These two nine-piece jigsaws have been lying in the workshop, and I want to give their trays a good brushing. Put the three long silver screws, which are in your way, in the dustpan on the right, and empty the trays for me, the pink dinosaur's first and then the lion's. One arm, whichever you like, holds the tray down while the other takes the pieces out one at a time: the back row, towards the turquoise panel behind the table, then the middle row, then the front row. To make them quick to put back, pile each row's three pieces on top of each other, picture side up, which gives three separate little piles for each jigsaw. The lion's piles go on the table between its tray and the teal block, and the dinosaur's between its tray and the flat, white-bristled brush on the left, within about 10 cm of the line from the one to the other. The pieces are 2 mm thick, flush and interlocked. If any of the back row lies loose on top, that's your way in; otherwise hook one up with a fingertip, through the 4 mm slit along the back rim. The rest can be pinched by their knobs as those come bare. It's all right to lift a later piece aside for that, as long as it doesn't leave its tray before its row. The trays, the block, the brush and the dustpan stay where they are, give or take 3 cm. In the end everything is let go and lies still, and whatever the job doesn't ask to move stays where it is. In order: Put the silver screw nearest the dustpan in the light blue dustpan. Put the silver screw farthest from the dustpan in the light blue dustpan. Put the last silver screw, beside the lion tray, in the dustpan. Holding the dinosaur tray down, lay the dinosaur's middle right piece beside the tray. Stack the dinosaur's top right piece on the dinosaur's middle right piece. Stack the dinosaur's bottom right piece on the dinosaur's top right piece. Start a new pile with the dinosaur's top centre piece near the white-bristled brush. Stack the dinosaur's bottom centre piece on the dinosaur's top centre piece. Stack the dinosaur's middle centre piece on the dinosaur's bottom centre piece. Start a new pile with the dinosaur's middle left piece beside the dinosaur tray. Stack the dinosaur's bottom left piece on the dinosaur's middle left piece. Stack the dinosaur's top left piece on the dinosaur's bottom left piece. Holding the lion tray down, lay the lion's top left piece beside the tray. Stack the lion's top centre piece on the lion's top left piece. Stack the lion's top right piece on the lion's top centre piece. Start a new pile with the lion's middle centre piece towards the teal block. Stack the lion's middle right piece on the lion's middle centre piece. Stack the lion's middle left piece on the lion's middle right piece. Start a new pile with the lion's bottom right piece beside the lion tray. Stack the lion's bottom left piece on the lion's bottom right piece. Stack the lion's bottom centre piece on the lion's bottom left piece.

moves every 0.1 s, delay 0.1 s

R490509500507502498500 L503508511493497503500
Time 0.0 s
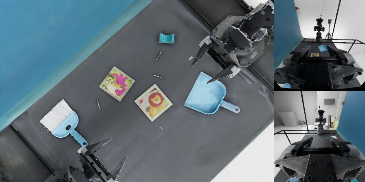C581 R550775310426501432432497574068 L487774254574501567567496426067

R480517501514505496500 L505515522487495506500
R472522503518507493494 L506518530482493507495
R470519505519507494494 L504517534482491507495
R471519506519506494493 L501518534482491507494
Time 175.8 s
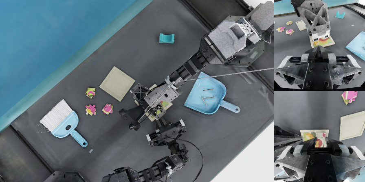C581 R508849298489599513432483572035 L519848285464547581591499541000

R502498499508498508493 L498504499
R501499500504498504493 L498504499
R500500502502499502489 L498503499
R500499501500499501492 L498504499
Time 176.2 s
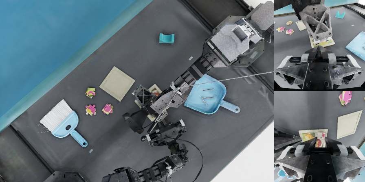C581 R508849299482596519433474569029 L519848285464547581591499541000

R500499500500499501494 L499503499
R500499500500500501494 L498503499
R500497500500500501494 L499503499
R500493499499500502504 L498504499
R499491498 L498504499
R498488497498499503500 L499503499
R497486496498499503500 L498504499
R497484497498500504500 L499504499
R497484496498499504500 L498503499
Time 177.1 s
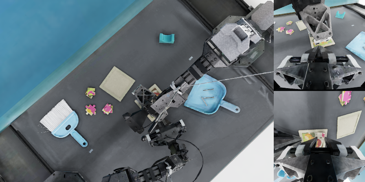C581 R508848299482596519433474569028 L519848285464547581591499541000

R497486497498500503500 L498503499
R496488498498500503500 L498504499
R495488501499500503500 L498504499
R494488501499500503500 L498504499
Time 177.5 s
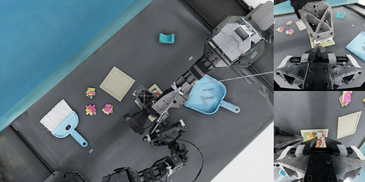C581 R508848297482597518433474569028 L519848285464547581591500541000

R494488501499500503500 L498504499
R495491501 L499504499
R496494501 L498503499
R498497501 L498503500
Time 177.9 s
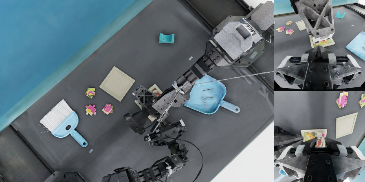C581 R508845297479596517433473569028 L519848285464547581591500541000

R499498501 L498503500
L498504500
L498504499
L498504499
L498504499
R501500513498500498500 L498504499
R502500526496501496500 L498504499
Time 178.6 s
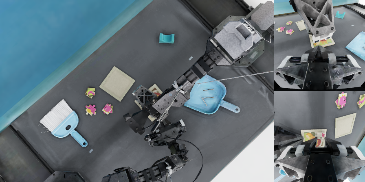C581 R508845298480597516432474569028 L519848285464547581591500541000

R502501537494501494500 L499503499
R503502542493502493500 L499504499
R505502538494502493500 L498504499
R506503537494501493500 L498504499
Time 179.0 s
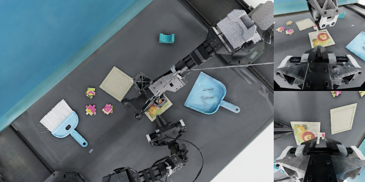C581 R508844312487599510431484571028 L519848285464547581591500541000

R507503537493500492500 L498504499
R506504534494501493500 L498504499
R507510526494502493500 L498504500
R509518518494501493500 L498504499
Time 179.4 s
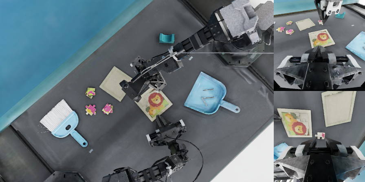C581 R509844324494600503430494572028 L519848285464547581591500541000

R508517509496500494500 L498504499
R507516504498501495500 L497505499
R508515501500500496500 L498504499
R507514500501500496500 L498504499
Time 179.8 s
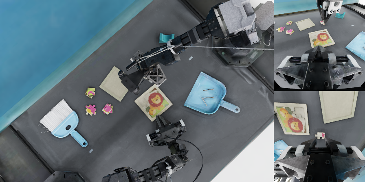C581 R510847327497600499431499572028 L519848285464547581591500541000

R507514500501500496500 L498504499
R506513500501500496500 L498504500
R505511500500500497514 L497504500
R505510499500500497510 L498504499
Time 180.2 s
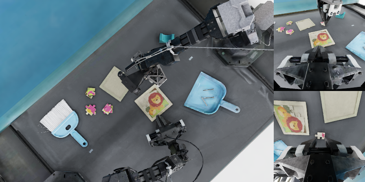C581 R511848327499600499431499572032 L519848285464547581591500541000

R505509499500500497506 L498504499
R505510500501500497500 L499504499
R505509500 L498504499
R504507500 L498503499
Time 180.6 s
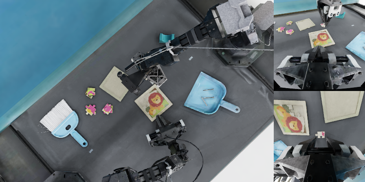C581 R511850327500600500431500572038 L519848285464547581591500541000

R500497498499499501500 L499504499
R497489497499500503500 L498504499
R493486483498501503493 L497504500
R491483468499502503493 L498504499
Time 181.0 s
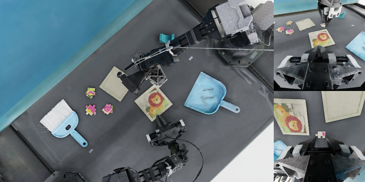C581 R511849326500600499431501573036 L519848285464547581591500541000

R491486467499502503500 L498504499
R491491463499502502489 L498504499
R490496462499503502490 L498504499
R490497462499503501494 L498504499
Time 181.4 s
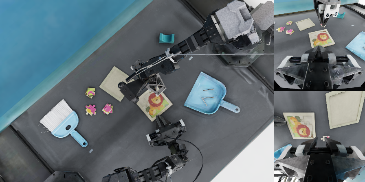C581 R509847315499600499435500576023 L519848285464547581591500541000

R491497465 L499504499
R493496477499501502500 L498504499
R493496481499502502493 L499504499
R493496482499502502493 L498504499
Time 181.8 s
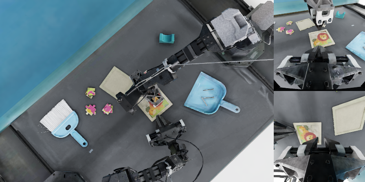C581 R508847307499600499436501577019 L519848285464547581591500541000

R493496481 L499504499
R494496482 L498504499
R494496484499501502500 L498504499
R494496486 L498504499
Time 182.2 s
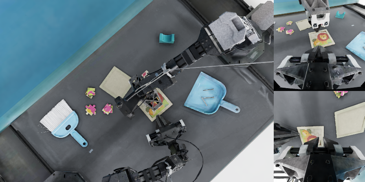C581 R507847303499600498437501578016 L519848285464547581591500541000

R495496486 L498504499
R494495485 L498504499
R495495487 L498504499
R496495490 L498504499
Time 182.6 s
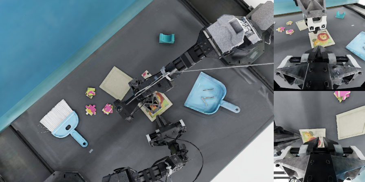C581 R506847300499600498437501578016 L519848285464547581591500541000

R496495493 L498504499
R496495494 L498504499
R496495495 L499504499
R496495494 L499504499
